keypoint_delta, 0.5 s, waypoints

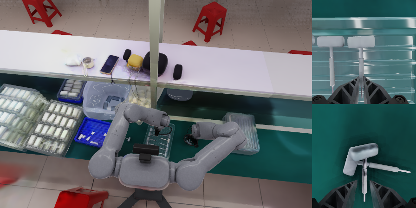R 308 1314 383, 0 100 -1, -10 1 100, 15. L 30 1309 468, -13 99 4, 24 0 97, 4. Camera 1334, 1 88 48, 100 -1 0

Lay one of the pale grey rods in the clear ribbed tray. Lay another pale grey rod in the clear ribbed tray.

R500505500499499504500499495 L500502500499501495502501504
